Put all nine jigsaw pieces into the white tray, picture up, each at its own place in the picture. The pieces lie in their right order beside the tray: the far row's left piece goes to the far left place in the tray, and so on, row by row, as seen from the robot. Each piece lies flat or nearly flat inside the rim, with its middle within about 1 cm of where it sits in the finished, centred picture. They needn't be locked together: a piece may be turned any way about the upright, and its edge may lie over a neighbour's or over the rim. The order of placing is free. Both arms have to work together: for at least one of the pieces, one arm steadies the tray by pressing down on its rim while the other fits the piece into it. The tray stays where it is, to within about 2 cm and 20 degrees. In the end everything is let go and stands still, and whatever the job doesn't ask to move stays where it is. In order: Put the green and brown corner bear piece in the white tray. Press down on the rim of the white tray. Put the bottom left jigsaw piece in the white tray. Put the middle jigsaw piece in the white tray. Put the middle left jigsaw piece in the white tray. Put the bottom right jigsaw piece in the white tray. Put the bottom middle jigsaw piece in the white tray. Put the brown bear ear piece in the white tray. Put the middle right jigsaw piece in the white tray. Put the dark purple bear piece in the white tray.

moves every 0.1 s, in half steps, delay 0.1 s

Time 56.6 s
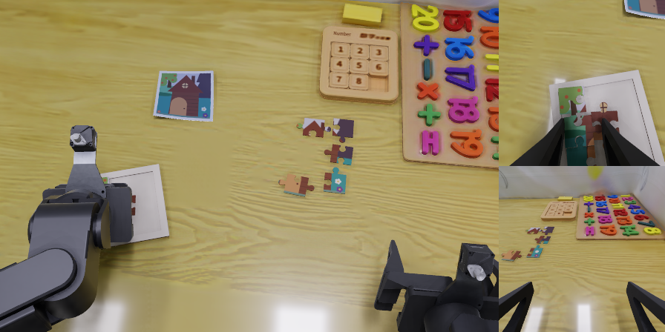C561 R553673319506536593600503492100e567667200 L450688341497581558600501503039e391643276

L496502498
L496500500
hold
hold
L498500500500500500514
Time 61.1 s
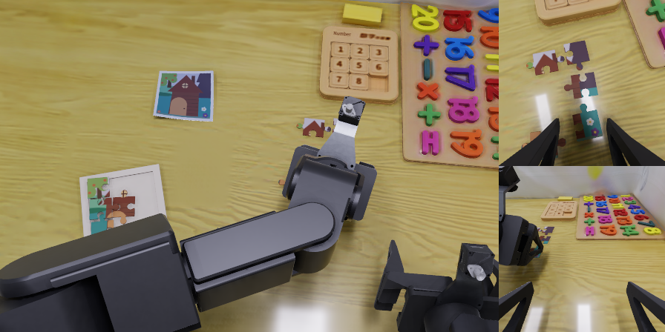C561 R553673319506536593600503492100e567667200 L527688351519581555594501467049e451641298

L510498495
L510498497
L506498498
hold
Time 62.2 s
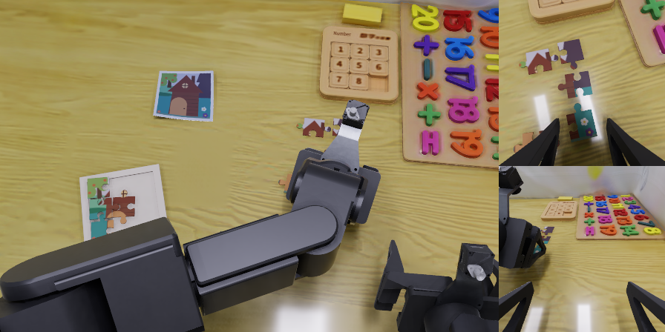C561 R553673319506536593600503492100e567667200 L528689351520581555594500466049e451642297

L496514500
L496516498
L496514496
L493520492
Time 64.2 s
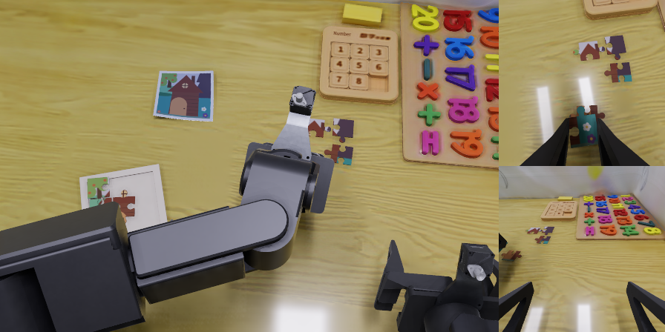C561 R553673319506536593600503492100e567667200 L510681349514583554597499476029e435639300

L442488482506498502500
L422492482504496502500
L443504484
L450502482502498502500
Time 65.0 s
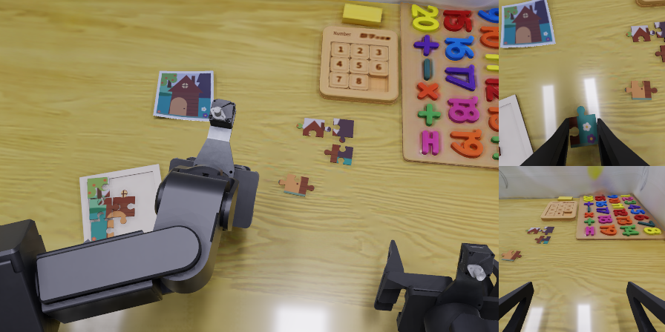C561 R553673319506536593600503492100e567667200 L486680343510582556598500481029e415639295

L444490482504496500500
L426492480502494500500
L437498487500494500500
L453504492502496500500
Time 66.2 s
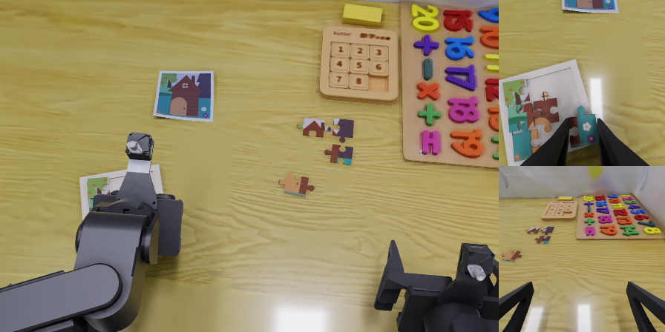C561 R553673319506536593600503492100e567667200 L467685337505581558600500491029e399642284

L486514497
L484514499
L486514501
L488514503
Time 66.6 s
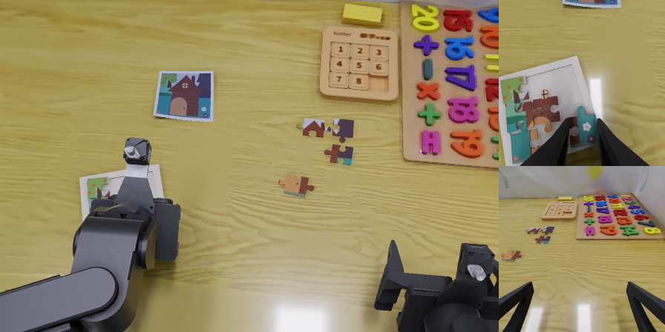C561 R553673319506536593600503492100e567667200 L466687336506581558600499491029e398643282

L492510501
L492506499
L494502502
L496502502
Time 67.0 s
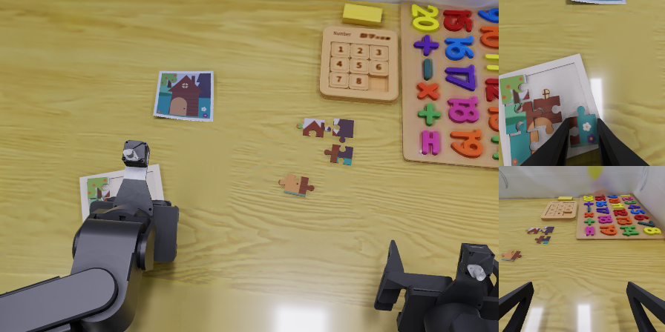C561 R553673319506536593600503492100e567667200 L466688336505581558600500491029e398644281

L494502502
L494500500
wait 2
L498500500500498502514
L498500500500498500511
L502498502500502500507
hold
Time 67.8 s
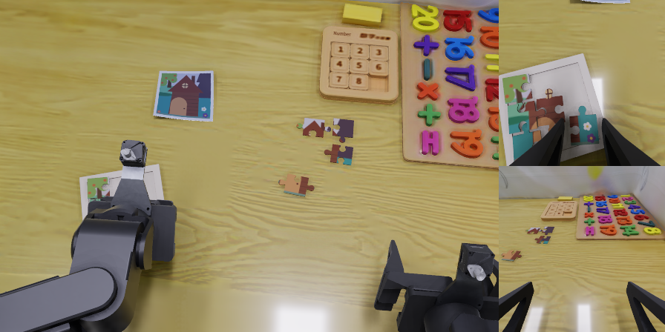C561 R553673319506536593600503492100e567667200 L465689336505581558600500492039e398644282

L500484506
L503468512
L521460518504514500520
L544456523506530500520
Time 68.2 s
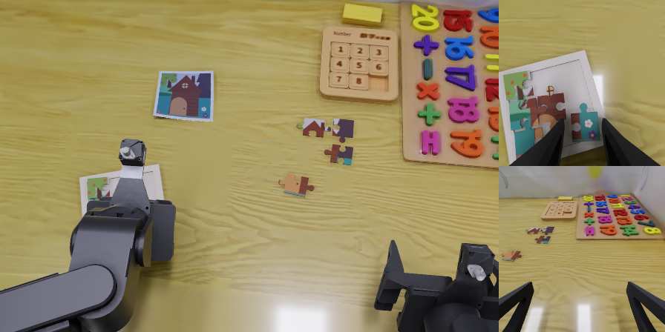C561 R553673319506536593600503492100e567667200 L466686337506582556599500489048e398642283

L560466519504534500512
L568472519502532500500
L556478518502522500500
L564486519502522500500
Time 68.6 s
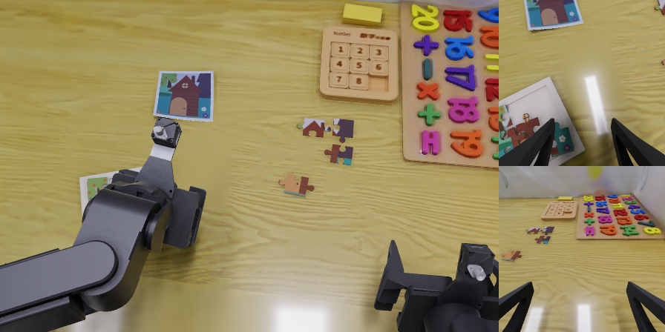C561 R553673319506536593600503492100e567667200 L477681341518581555595500469059e400638288

L571496517500528500500
L558496518500522500500
L556492522502520500500
L566496521502526502500
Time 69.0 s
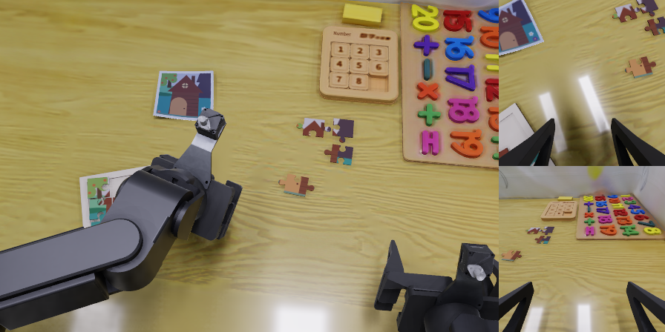C561 R553673319506536593600503492100e567667200 L488681343527582551589499454059e406637293

L558494518502522502500
L562492519502522500500
L564496521500526500500
L554496522502520502500
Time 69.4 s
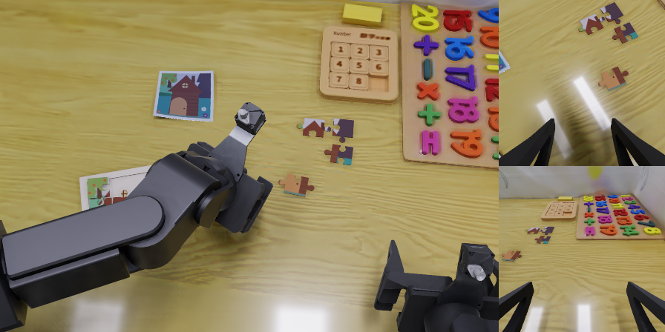C561 R553673319506536593600503492100e567667200 L500682345536582544579499438059e411635297

L548498518502518502500
L541510513502520502500
L537514515502518502500
L529506512500514502500
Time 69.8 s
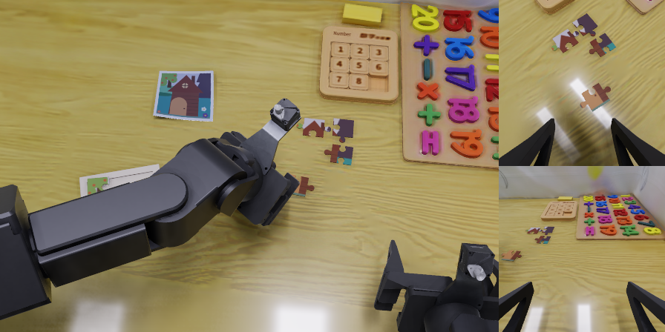C561 R553673319506536593600503492100e567667200 L508684347542581540570499428059e416633300

L521504512500506502500
L521504510
L523506506
L522504502
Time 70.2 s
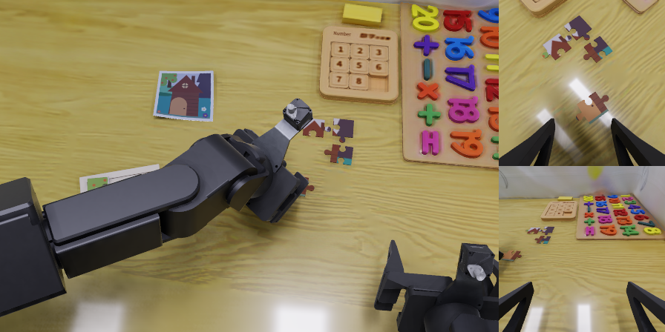C561 R553673319506536593600503492100e567667200 L511686349542582539568499427059e419633302

L516502503
L514506501
L514508501
L514508499
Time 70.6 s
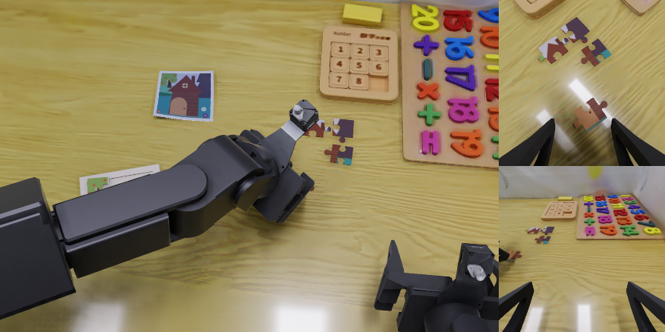C561 R553673319506536593600503492100e567667200 L512687350542582539568499427059e421633302

L510506497
L510500497
L508498497
L508498497
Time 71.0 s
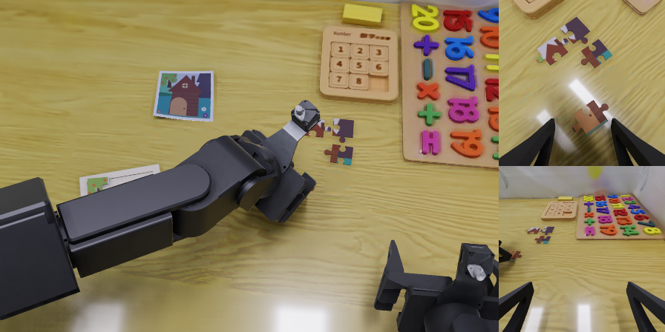C561 R553673319506536593600503492100e567667200 L512688350542582539568500427059e422633302

L510500495
L508500495
L506498500
hold
hold
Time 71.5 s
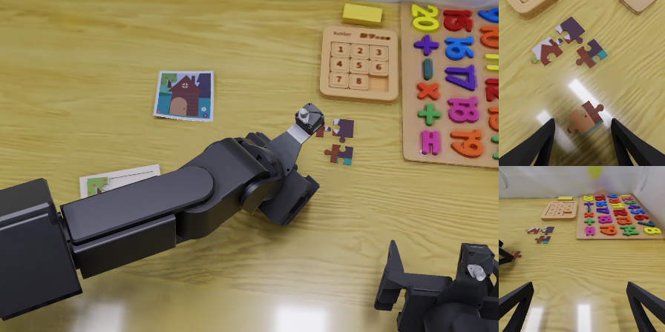C561 R553673319506536593600503492100e567667200 L514688349543582539568500426059e423633302

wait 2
L504498502
L506500502
L508500501
L508500501
L504504504
L502510504
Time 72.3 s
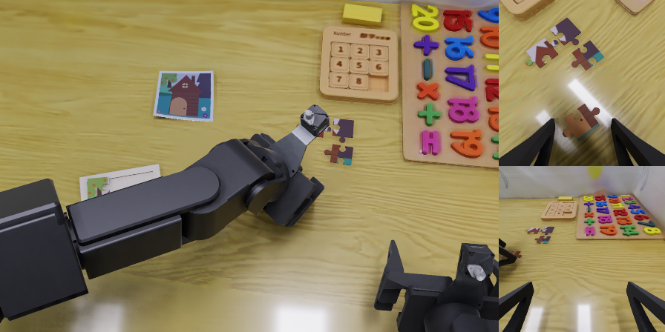C561 R553673319506536593600503492100e567667200 L515688349543582538567499426059e424633302

L498514502
L498516500
L496518494
L493522492
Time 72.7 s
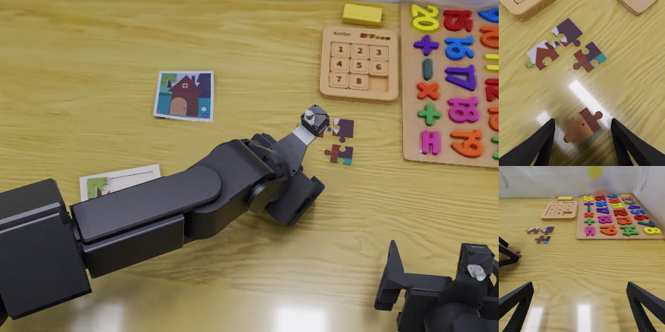C561 R553673319506536593600503492100e567667200 L515690350543581539568500426059e425634302

L491520491
L487526489
L489524487498500500476
L489524489498500502476
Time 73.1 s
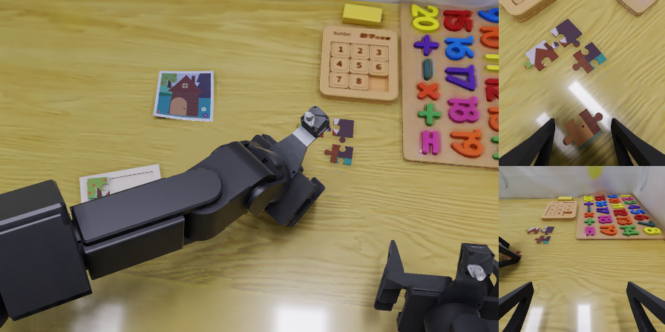C561 R553673319506536593600503492100e567667200 L516690350544580540567500426048e425634302

L489520489498500502487
L489520489
L489520489
L487520489
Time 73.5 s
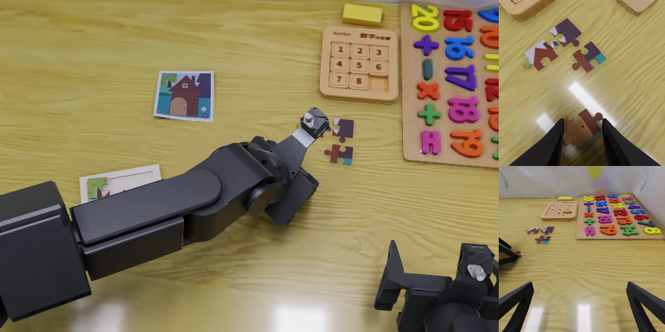C561 R553673319506536593600503492100e567667200 L516690350544580540567500426040e425634302

L496492506496498502506
L506464524
L483442519500490500500
L461428509502482498500
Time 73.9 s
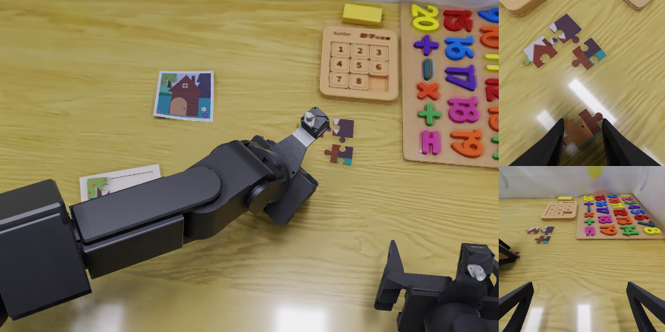C561 R553673319506536593600503492100e567667200 L513690350540583538570500428040e422633302

L447430492506486494500
L445444488506488494500
L443456484504490496500
L440472479504490494500
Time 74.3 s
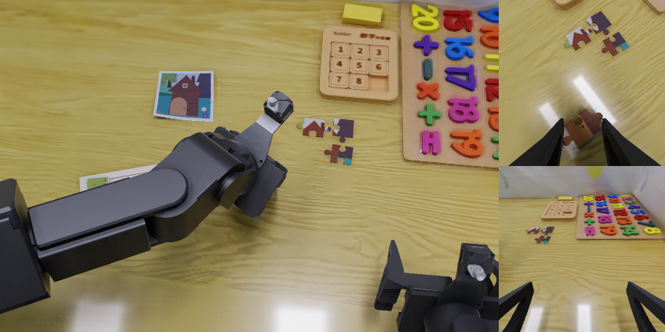C561 R553673319506536593600503492100e567667200 L500682348535583543577501436040e413632300

L438478481504488494500
L436482481502488496500
L440478483504488496500
L439476485506486496500
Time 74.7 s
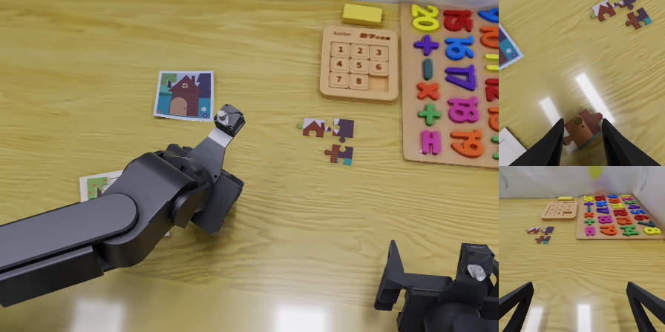C561 R553673319506536593600503492100e567667200 L487682343532583546582501443040e401633294

L438478483504488496500
L436480483504488496500
L435478485504486496500
L435480485504488496500
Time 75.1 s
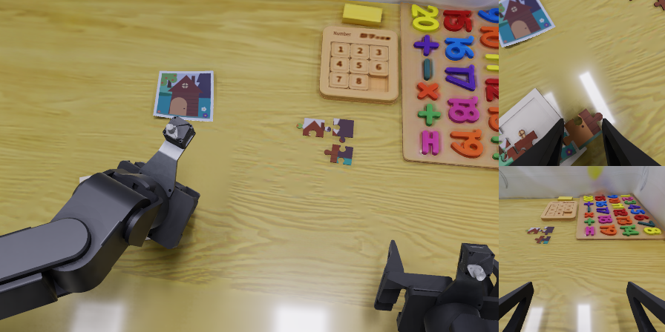C561 R553673319506536593600503492100e567667200 L472682338527583549587501451040e391632287

L445490488504486496500
L455500491504484496500
L471502492504488496500
L478500498502488498500
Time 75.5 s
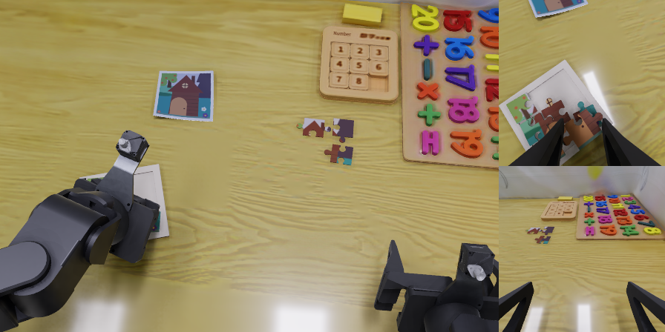C561 R553673319506536593600503492100e567667200 L463684334523583551591500459040e385632281

L478498506504488498500
L485496507506488498500
L486496505504490498500
L494496506
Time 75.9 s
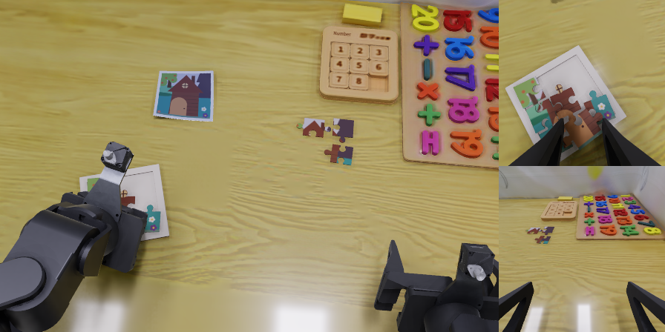C561 R553673319506536593600503492100e567667200 L459687333519583553594501465040e384634278

L495496510
L493500509
L491500509
L493500513
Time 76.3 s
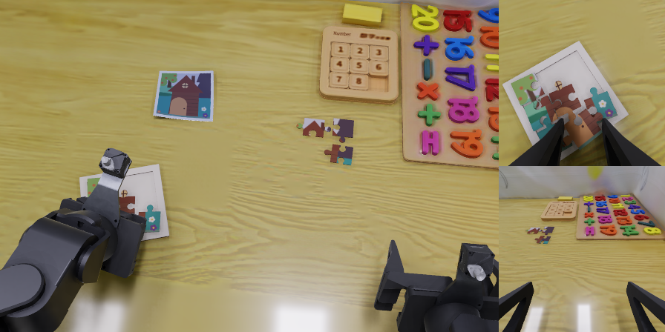C561 R553673319506536593600503492100e567667200 L459688333520582554594500465040e383635277

L495500512
L497496512
L499494510
L499494510
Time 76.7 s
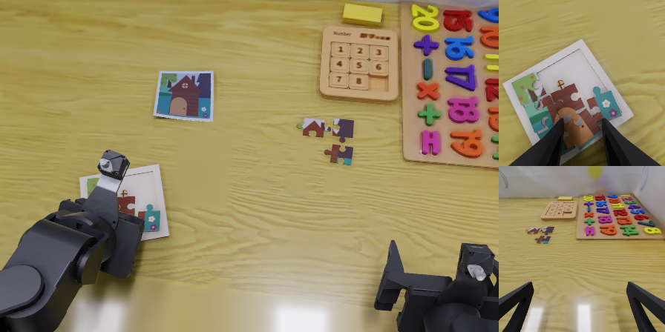C561 R553673319506536593600503492100e567667200 L458689333519582554594501465040e383635276

L499494508
L499494510
L500494506
L502494504
L502496504
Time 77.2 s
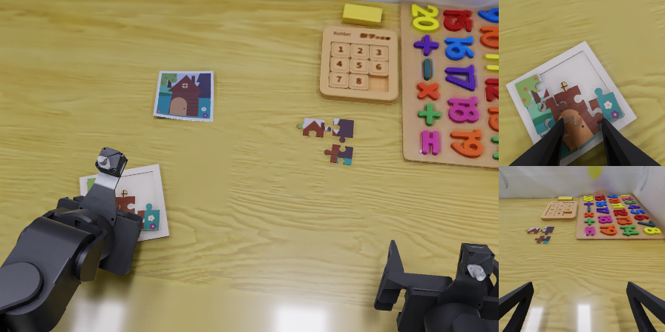C561 R553673319506536593600503492100e567667200 L458689334519582555594501466040e383635276

L502496502
L502496502
hold
L502498502
L502498502
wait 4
L502498500500500500514
L502498500500500500510
L502498500500502500505
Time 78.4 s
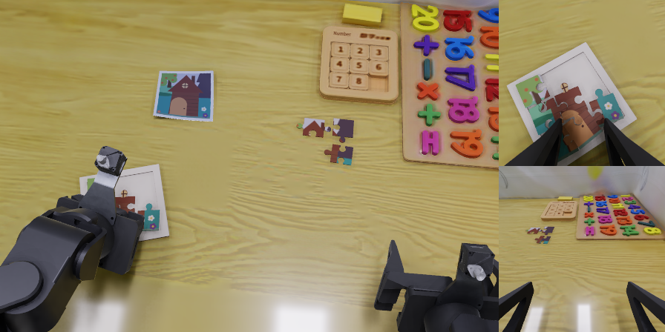C561 R553673319506536593600503492100e567667200 L458688334519581555594500467050e383635276

hold
L500486504
L501472510
L524464524502506500509
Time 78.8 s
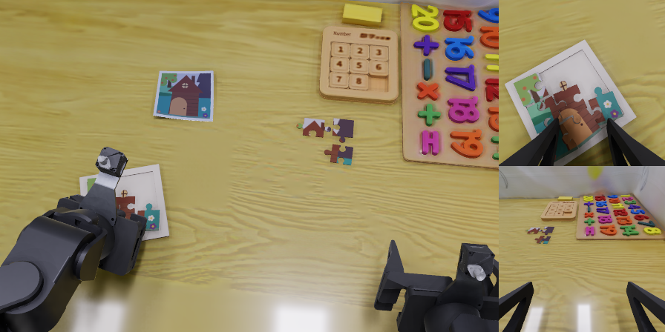C561 R553673319506536593600503492100e567667200 L458688334519583553594500466050e384635278

L547462538504512500509
L565472541504514498506
L565482541502512500500
L559492538498510504500
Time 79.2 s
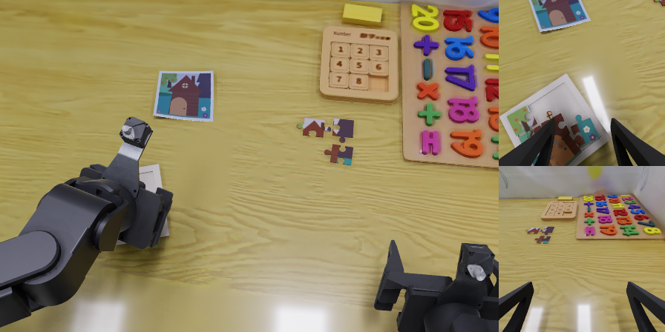C561 R553673319506536593600503492100e567667200 L469681341525581553591499459058e389634284

L536494529500508504500
L539498531502508502500
L543506533500508502500
L563504541500510502500
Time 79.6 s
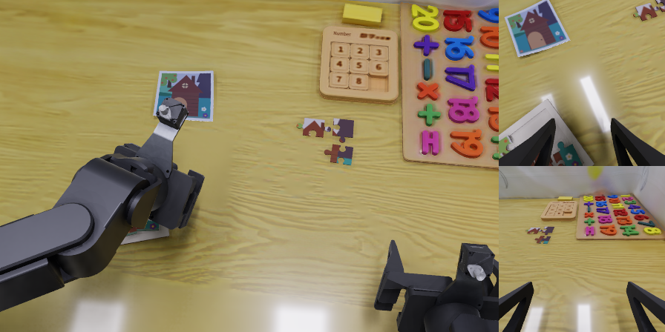C561 R553673319506536593600503492100e567667200 L478681347527582551589499454058e397633290

L545498531500506502500
L537502531500506504500
L541508535500508504500
L560504544500510502500
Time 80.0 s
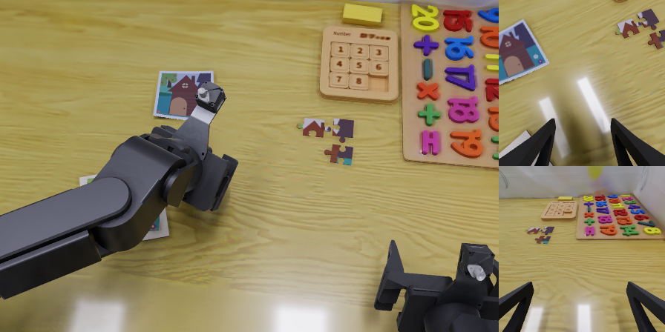C561 R553673319506536593600503492100e567667200 L488681352530582549586499449058e405633296

L543498531502506502500
L533500534502504504500
L541506537500508506500
L560502546500508504500
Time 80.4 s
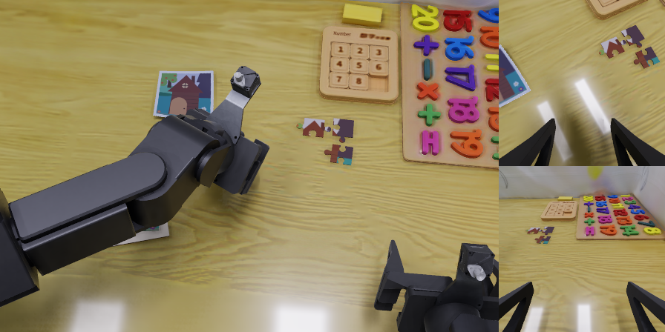C561 R553673319506536593600503492100e567667200 L498681358533582547583499444058e414632301

L545496531502506502500
L533502532500506504500
L535510537500508504500
L552502548502506504500
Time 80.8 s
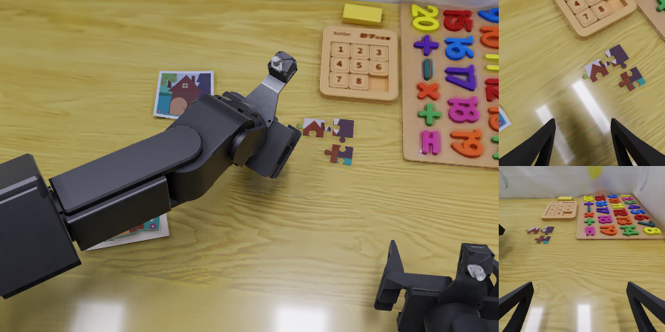C561 R553673319506536593600503492100e567667200 L508681364537581545579498439058e424629305

L543498531502506504500
L526510526500506504500
L516522525500506504500
L512522529500504506500
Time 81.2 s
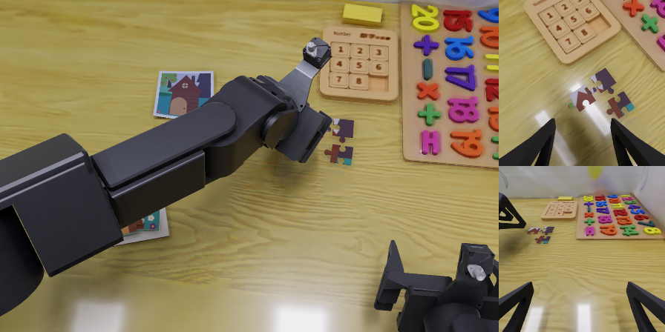C561 R553673319506536593600503492100e567667200 L517682369540581543576498435058e434627308

L518510521500506504500
L511508517
L503512518
L503514514
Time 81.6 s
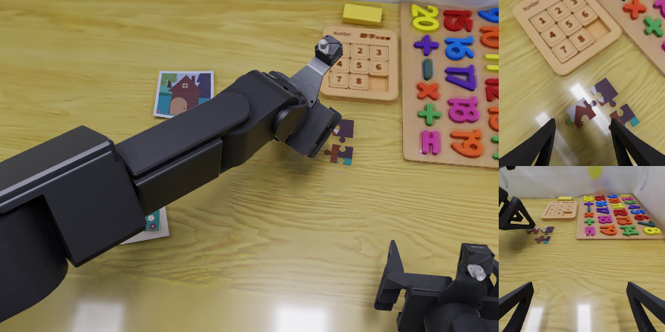C561 R553673319506536593600503492100e567667200 L521684371540581542574498433058e439626309

L507510511
L505506510
L501506510
L499510508
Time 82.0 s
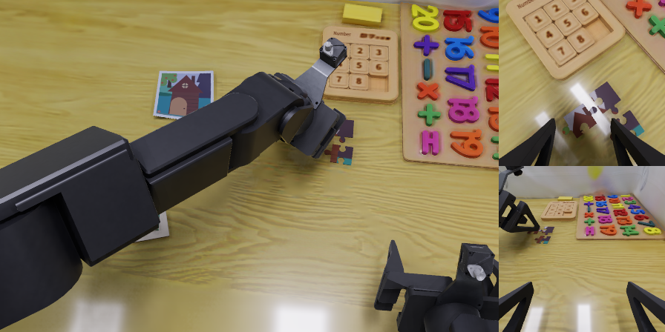C561 R553673319506536593600503492100e567667200 L522686372540581542574498433058e442626309

L498510506
L498506504
hold
hold
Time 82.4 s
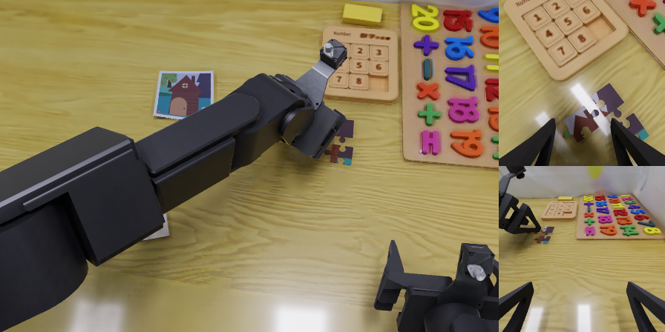C561 R553673319506536593600503492100e567667200 L522688373540581542574498433058e443626309

hold
hold
hold
L500496502
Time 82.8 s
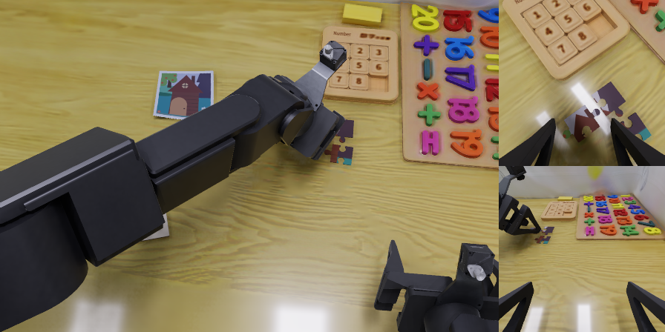C561 R553673319506536593600503492100e567667200 L522688373539582542574499433058e443626309

L500496502
hold
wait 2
L498504502
L498510502
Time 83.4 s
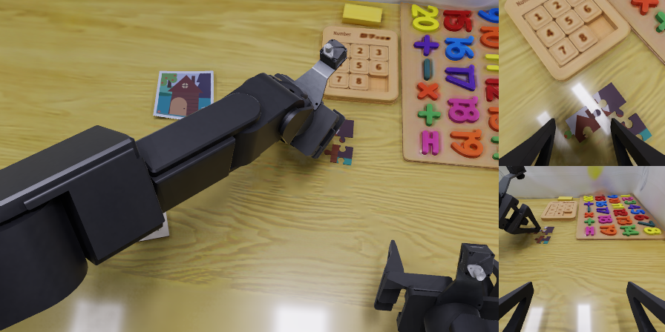C561 R553673319506536593600503492100e567667200 L522688373540581542574499432058e444625309

L496514502
L498518500
L500520496
L497522492
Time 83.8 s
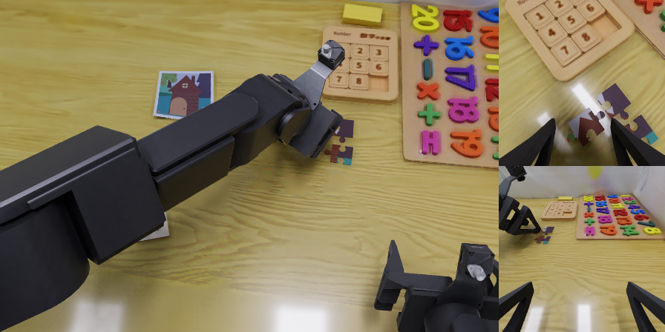C561 R553673319506536593600503492100e567667200 L522689374540581543574500433058e444625309

L495524488
L493524489
L491528487
L487534483
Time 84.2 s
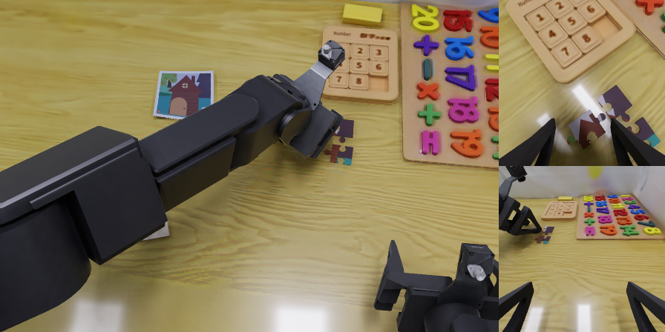C561 R553673319506536593600503492100e567667200 L522689374540580544574500432058e444625309

L489532483498500502477
L487528487498498502477
L489526487496500502488
L493526485
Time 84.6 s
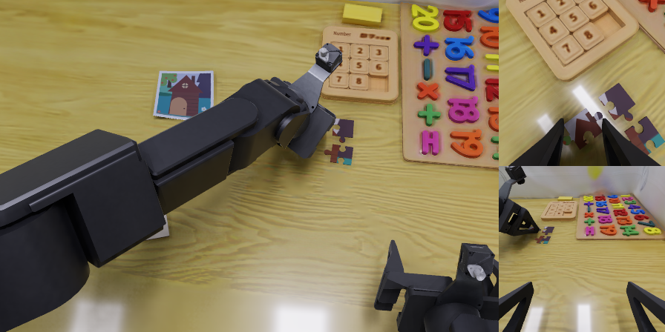C561 R553673319506536593600503492100e567667200 L521690374540580544574500433040e444626308

L493526485
L493526485
L504494502496500502506
L514462519
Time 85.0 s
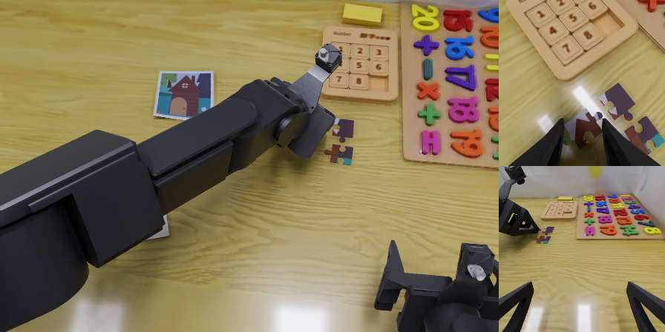C561 R553673319506536593600503492100e567667200 L521690374540581544574500433040e443626309

L489442513498494500500
L462430503502488498500
L441436491504492494500
L436454483504494494500
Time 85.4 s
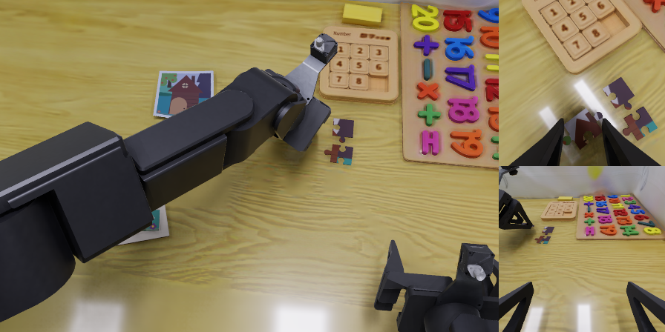C561 R553673319506536593600503492100e567667200 L514683373535583544578501437040e437625309

L442466474504494496500
L470482476
L468486478502500496500
L450484482502494496500
